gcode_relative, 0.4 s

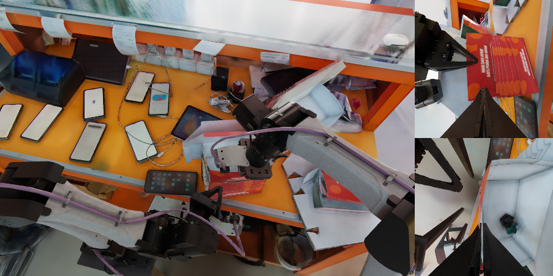R 231 15 182, -3 25 -97, 95 32 6, 2. L 170 69 170, 92 -30 -25, -26 2 -97, 0. Camera -97 37 812, 54 12 -83, 22 -97 0

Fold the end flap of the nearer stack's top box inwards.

T1 G91 G1 X-2.6 Y-1.4 Z-10.1 A0.9 B-2.2 C0.2 S0.1
